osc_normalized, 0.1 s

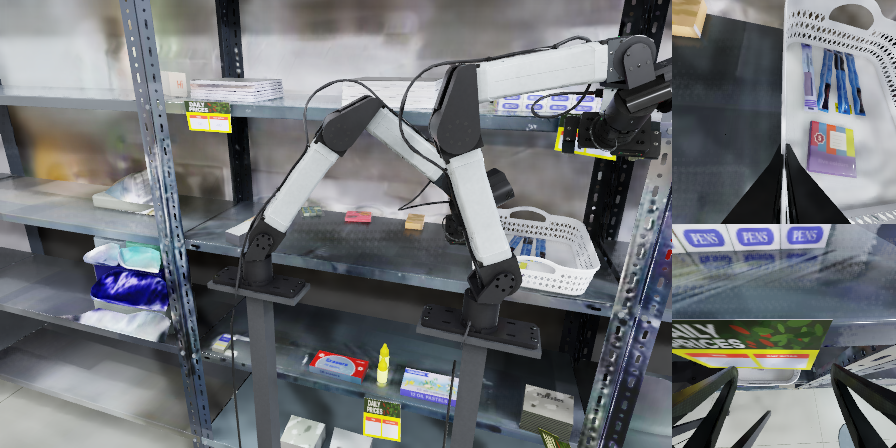R 195 -399 319, 83 1 -55, 1 -100 0, 98. L 299 -190 63, 69 -12 -72, 2 -98 18, 3. Camera -729 -228 473, 88 33 -35, 36 -93 1

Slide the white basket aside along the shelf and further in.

[0.000, 0.000, 0.000, 0.000, 0.000, 0.000, -1.00, -0.003, -0.013, 0.006, -0.023, 0.010, -0.005, 1.00]
